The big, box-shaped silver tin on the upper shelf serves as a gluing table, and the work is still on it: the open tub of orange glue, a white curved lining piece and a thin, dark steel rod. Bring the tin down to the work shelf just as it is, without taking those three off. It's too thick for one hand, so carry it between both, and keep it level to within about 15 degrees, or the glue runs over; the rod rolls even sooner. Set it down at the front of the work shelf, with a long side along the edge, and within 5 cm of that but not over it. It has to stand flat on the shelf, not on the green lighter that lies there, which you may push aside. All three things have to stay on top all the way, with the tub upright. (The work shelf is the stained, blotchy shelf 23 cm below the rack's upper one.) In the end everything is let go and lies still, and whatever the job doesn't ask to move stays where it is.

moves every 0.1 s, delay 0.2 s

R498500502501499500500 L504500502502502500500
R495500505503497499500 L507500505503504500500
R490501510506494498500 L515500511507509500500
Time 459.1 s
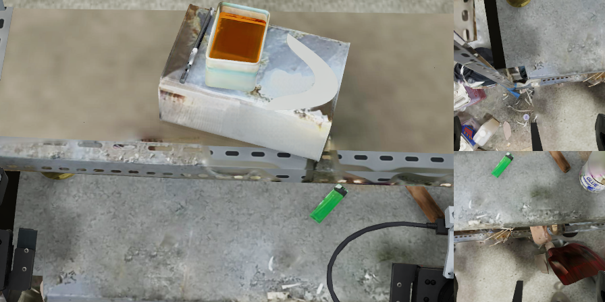C560 R573698320505587549600498493098 L439700330507588546599498490098

R485500513508491497500 L522498514510513501500
R480498513510488496500 L529498516512517501500
R478496514512486495500 L532496516513520500500
R477496515512485495500 L533496517514521500500
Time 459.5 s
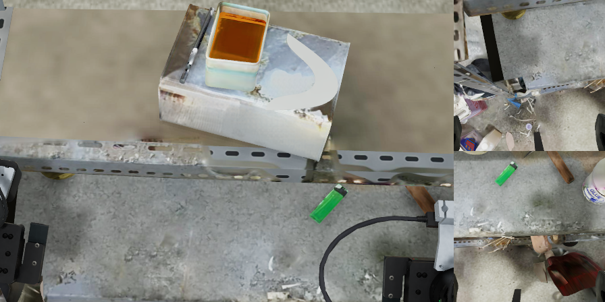C560 R571700324504584554600496498098 L442701335509585552598500483098

R477497515512485496500 L534497517514522500500
R478498516512485496500 L534498517513522500500
R477498516512484496500 L534497517513523500500
R477497516512484496500 L533497519514523500500
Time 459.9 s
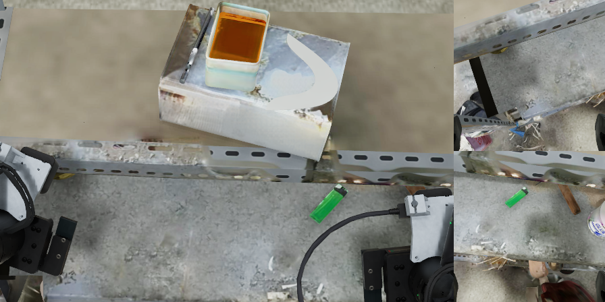C560 R566700332501576565599490510098 L451702343519577561594505465098

R476497516512483496500 L533498520514523501500
R477497517512483496500 L533501520513524501500
R477497517512483496500 L533503522512524501500
R477498517511483496500 L532505523511524501500
